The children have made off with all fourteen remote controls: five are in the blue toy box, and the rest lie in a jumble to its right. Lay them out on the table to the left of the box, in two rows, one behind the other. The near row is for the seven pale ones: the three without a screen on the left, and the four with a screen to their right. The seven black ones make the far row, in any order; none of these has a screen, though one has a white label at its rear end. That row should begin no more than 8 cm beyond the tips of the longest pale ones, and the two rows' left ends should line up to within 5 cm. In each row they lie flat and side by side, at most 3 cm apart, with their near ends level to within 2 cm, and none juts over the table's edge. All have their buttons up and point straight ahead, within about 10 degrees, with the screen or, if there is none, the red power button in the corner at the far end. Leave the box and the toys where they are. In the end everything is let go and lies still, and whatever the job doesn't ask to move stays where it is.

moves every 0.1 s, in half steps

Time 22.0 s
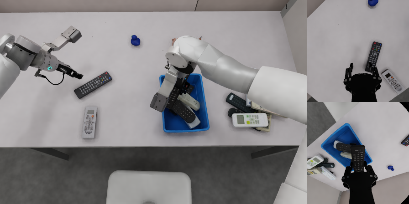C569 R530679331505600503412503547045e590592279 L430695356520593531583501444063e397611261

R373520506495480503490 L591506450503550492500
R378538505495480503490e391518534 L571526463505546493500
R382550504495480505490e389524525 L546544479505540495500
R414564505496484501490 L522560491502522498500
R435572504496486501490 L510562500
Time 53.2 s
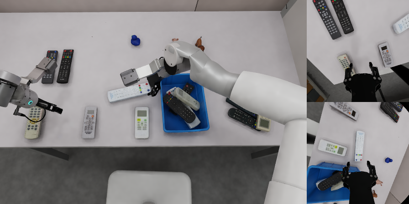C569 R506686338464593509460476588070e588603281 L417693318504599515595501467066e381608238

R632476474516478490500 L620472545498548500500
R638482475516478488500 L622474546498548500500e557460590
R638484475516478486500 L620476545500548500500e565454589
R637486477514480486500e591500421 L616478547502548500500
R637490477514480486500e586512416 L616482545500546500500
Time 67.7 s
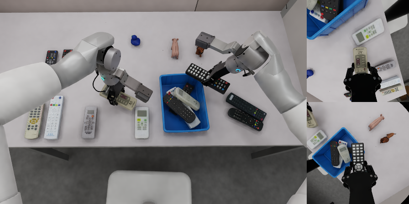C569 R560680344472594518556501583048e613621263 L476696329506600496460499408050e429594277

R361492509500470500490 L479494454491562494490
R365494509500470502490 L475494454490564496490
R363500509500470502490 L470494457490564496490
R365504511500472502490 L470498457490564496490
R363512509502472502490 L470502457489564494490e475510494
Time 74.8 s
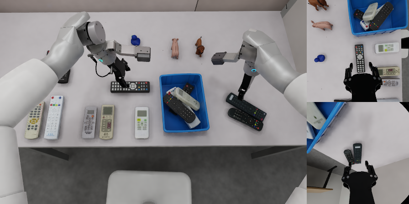C569 R598689333521597485555501583056e604598272 L484689347535594501501500400065e428606279

hold
hold
hold
R507520497504500499500 L502518500
R511538494508500499500 L504538501
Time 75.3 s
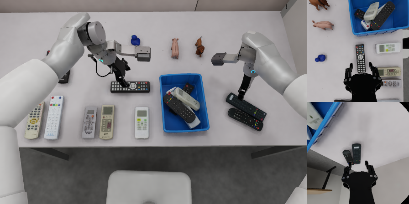C569 R599692333523597488555498583056e604599272 L485690348535594502501501400065e428608279

R510560487510502500500 L505564497500498500500
R508572489510502500500 L505576497
R502572488e504538501 L505574495
R499566492e493530507 L505566495
R500546498 L503548496
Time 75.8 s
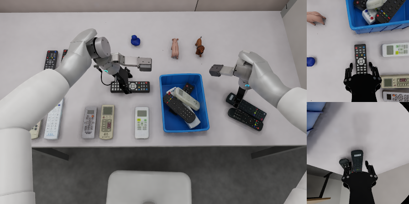C569 R600706332523597493556493583056e607607270 L486705348535594502502502400065e431616280

R500536498 L503536496
R498516502500500500460 L502520500500500500460
R498506500500500500460 L500510498500500500460
R498500502502500500460 L498502500500500500460
R498498502502500500460 L498502500500500500460
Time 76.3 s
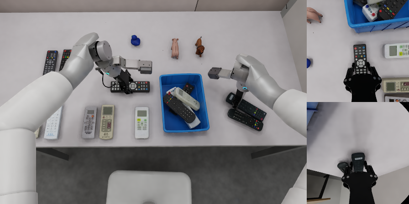C569 R600711331524597493556492583046e606610271 L486709348535594502502501400048e433618280

R498500500500500502460 L498502500498500500460
Re493488505 L498502498498500500460
R498478500e498474502 L500484498
R500456500 L500464498
R501422504 L478456511499482504490
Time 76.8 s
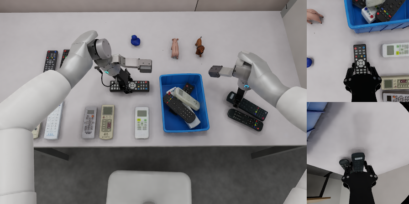C569 R600705331523597492556494583046e606605271 L485706348534594502505500400048e431616280

R504402503 L458460522497464506490
R461410518501474504490 L437466529497450508490
R418430530498448510490 L428468533497442508490
R389450533496436514490 L422470534497438508490
R389462537498436512490 L424474535497438506490
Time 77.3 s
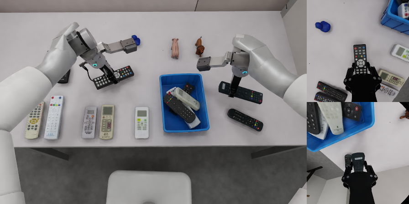C569 R583688336518598497523498597046e603593272 L468699355523596513552500414048e422612277

R385476537500436510490 L424476535500438502490
R381480536501436508490 L421478536502436502490
R379484536501436508490 L422484534504436501490
R379486538503436509490 L426486533507438497490
R379494536503436507490 L422492530507438495490
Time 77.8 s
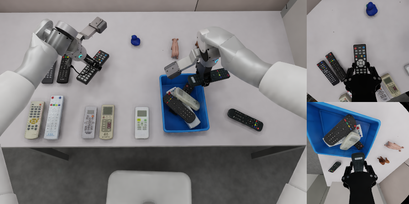C569 R553684345510599506464498593046e590591278 L446695365509596527590504457048e414617273

R379498536505436505490 L424498533507438493490
R379502538508436503490 L433506530507444493490
R379506538508436503490 L439514525507452493490
R379512536508436503490 L461518518507464493490e493508495
R379516536508438501490 L472520510505474495490e494500497
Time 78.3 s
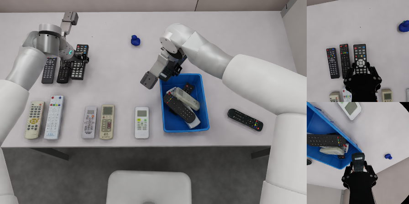C569 R523685355501599516417492556046e573595285 L432697371500594535600500498048e411624270

R381526534510438500490 L481510505502488500490
R381532534510438500490e415558515 L493504503
R403544527509446497490e422566508
R411552523508452499490
R441548513506464499490
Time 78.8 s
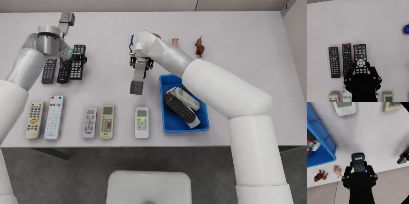C569 R497695362493597524401491507046e554607287 L430698371499594535600501502048e411624270

R468542509506476499490 Le499484504
R491522507504488501490 Le500484502
R496508499 L493496503
hold
hold
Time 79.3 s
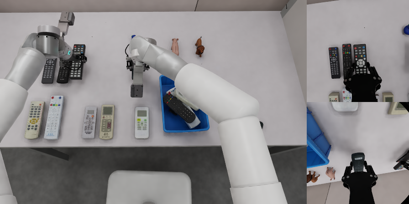C569 R495699363492596526400492498046e549611287 L430698372499593536600501502048e411622271

hold
hold
hold
hold
hold
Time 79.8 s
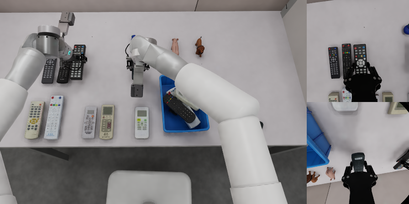C569 R495699363491596526400491498046e549611287 L430698372499594535600500502048e411622271

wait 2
R500516500498502498490 L502516502
R500534500 L502532502500500502490
R501550496 L498548498
R503554496 L498550498497498504490
R502542498 L496540497
